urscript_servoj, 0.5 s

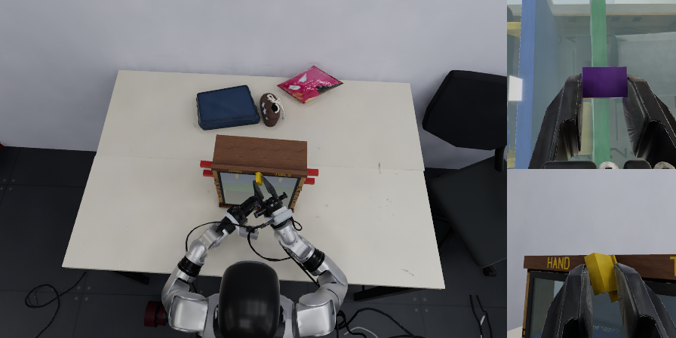R joints -39 -29 36 -22 26 -13 -21, 317 -12 285, 68 44 58, 50 -86 8, 20. L joints -24 25 -18 -18 60 -13 -18, 321 -7 136, 70 -71 0, 0 0 -100, 26. Camera -18 10 1096, 42 -1 -91, 3 -100 2
servoj([-0.6870, -0.5073, 0.6243, -0.3772, 0.4470, -0.2242, -0.3655]) # right
rq_move(195) # right
servoj([-0.4237, 0.4422, -0.3194, -0.3093, 1.0423, -0.2220, -0.3223]) # left
rq_move(176) # left

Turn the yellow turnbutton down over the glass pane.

servoj([-0.6364, -0.3782, 0.6246, -0.3864, 0.5080, -0.2322, -0.3841]) # right
rq_move(169) # right
rq_move(255) # left
